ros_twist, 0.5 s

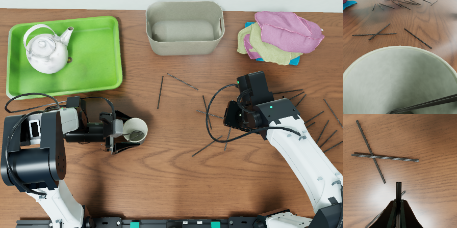R 304 -170 114, 29 8 -95, -23 -96 -15, 3. L 274 118 63, 6 -97 -23, -100 -6 0, 67. Camera 44 39 904, 33 -3 -94, -1 -100 3

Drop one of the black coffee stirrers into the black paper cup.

right_twist: {linear: {x: -0.011, y: 0.143, z: 0.071}, angular: {x: 0.02, y: -0.40, z: 0.34}}
right_gripper: {position: 0.000}
left_twist: {linear: {x: 0.000, y: 0.000, z: 0.000}, angular: {x: 0.00, y: 0.00, z: 0.00}}
left_gripper: {position: 0.065}
